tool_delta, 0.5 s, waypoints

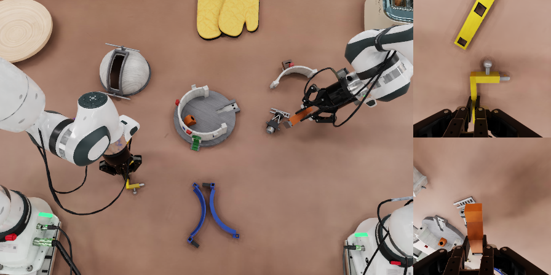R 301 999 493, -66 74 -14, 55 35 -76, 24. L -259 1074 314, 5 97 -25, 99 -1 16, 9. Camera 1090, 0 92 38, 100 0 0

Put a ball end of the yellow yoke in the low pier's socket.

R500500500500500500476 L489500466500500500492
